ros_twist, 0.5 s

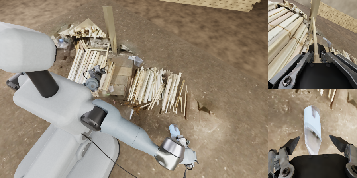R 222 -699 107, 47 7 -88, 50 -84 21, 101. L 516 157 309, 87 25 -43, 40 -86 31, 12. Camera -112 -439 1290, 46 21 -86, 41 -91 0

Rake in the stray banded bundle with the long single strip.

right_twist: {linear: {x: 0.000, y: 0.000, z: 0.000}, angular: {x: 0.00, y: 0.00, z: 0.00}}
right_gripper: {position: 0.101}
left_twist: {linear: {x: -0.019, y: -0.070, z: -0.128}, angular: {x: 0.25, y: 0.09, z: -0.14}}
left_gripper: {position: 0.000}
